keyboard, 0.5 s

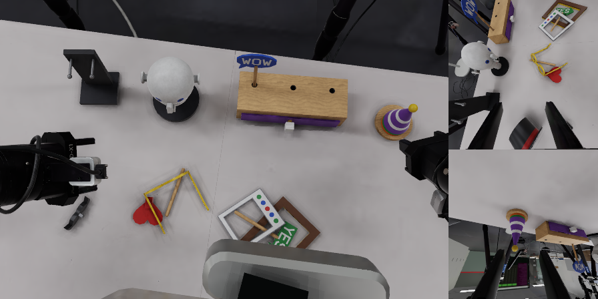R 357 789 215, -14 80 59, -97 0 -23, 53. L -241 776 168, 53 80 27, 4 30 -95, 68. Camera 934, 0 97 24, 100 0 0

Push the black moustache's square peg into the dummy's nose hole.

L> a55 f48 s46 k10 e34 j17 z20
